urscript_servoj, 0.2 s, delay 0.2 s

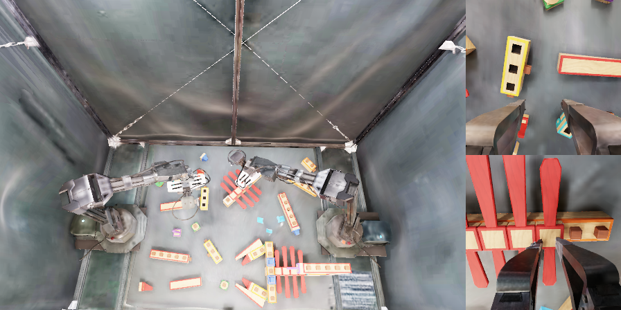R joints -28 21 5 -1 59 18, 212 -74 60, 5 5 -100, 69 -72 0, 12. L joints 28 -2 27 -1 64 103, 148 179 109, -2 -3 -100, -24 97 -2, 42. Camera -220 17 1235, 43 -1 -90, 2 -100 2
servoj([-0.4835, 0.3751, 0.0827, -0.0097, 1.0244, 0.3201]) # right
rq_move(210) # right
servoj([0.4837, -0.0400, 0.4722, -0.0174, 1.1161, 1.8016]) # left
rq_move(98) # left

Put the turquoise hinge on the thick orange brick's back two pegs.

servoj([-0.4856, 0.3897, 0.0911, -0.0097, 1.0211, 0.3177]) # right
rq_move(213) # right
servoj([0.6431, -0.0963, 0.5394, 0.0000, 1.1144, 2.2316]) # left
rq_move(41) # left
